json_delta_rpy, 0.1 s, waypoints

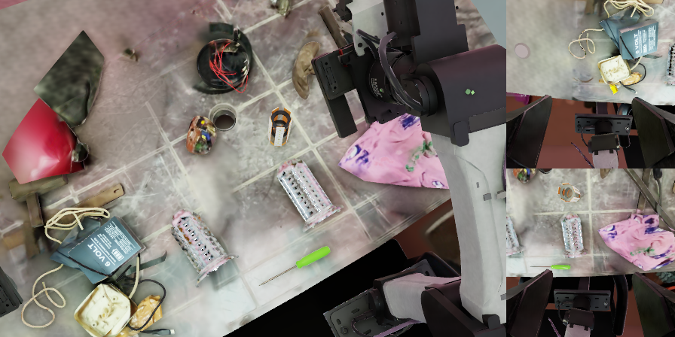R 277 -273 323, 49 1 -87, -1 -100 -2, 87. L 269 282 313, 45 2 -89, 2 -100 -1, 87. Camera 106 -20 985, 22 -12 -97, -46 -89 0

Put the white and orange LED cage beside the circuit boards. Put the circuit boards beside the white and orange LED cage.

{"right": {"position": {"x": 2.6, "y": 2.5, "z": -5.9}, "rotation": {"roll": -0.1, "pitch": -2.6, "yaw": 0.4}}, "left": {"position": {"x": 6.3, "y": -12.4, "z": -8.2}}}
